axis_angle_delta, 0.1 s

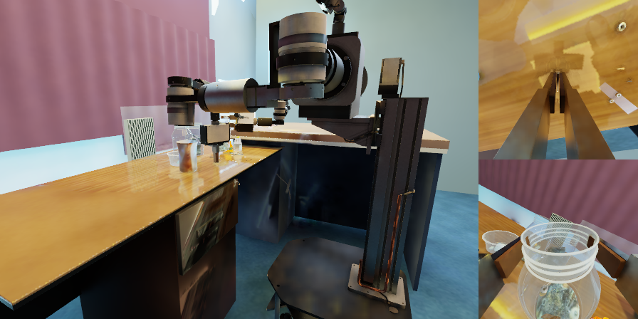R 547 -83 193, 91 41 3, 37 -84 40, 70. L 486 70 24, 0 1 -100, -27 -96 -1, 4. Camera -160 1014 290, 47 -85 -23, -88 -48 0

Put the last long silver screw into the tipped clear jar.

right position: 0.0 0.0 0.0; rotation: -0.81 0.32 -0.48 0.1; gripper: 2.9
left position: 0.0 0.0 0.7; rotation: -0.54 -0.53 0.65 0.1; gripper: 0.0
